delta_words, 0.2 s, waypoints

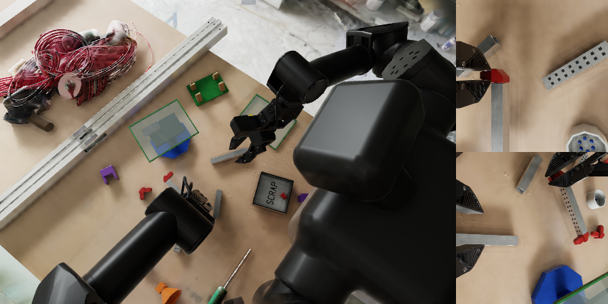R 28 904 251, -48 84 -26, -39 6 92, 42. L -76 919 92, 12 98 17, -74 -3 67, 12. Camera 964, 0 96 27, 100 0 0

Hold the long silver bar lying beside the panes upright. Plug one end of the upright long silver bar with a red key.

R left 3 down 1 away 7 tipaway 2 cw 2 open 1 L left 1 down 9 near 2 cw 1 tipright 1 close 12
